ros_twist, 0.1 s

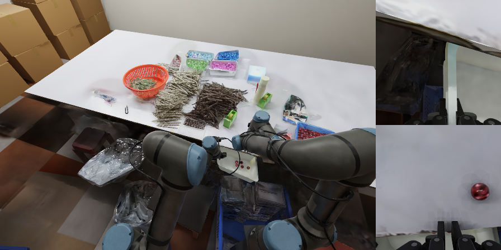R 503 -332 20, 0 -1 -100, -42 -91 0, 12. L 497 -160 -70, 24 -30 -92, -13 -95 28, 11. Camera -97 31 987, 64 1 -76, -1 -100 -2

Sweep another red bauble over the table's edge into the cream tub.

right_twist: {linear: {x: 0.114, y: -0.043, z: 0.094}, angular: {x: 0.00, y: 0.01, z: 0.06}}
right_gripper: {position: 0.012}
left_twist: {linear: {x: 0.000, y: 0.000, z: 0.000}, angular: {x: 0.00, y: 0.00, z: 0.00}}
left_gripper: {position: 0.000}
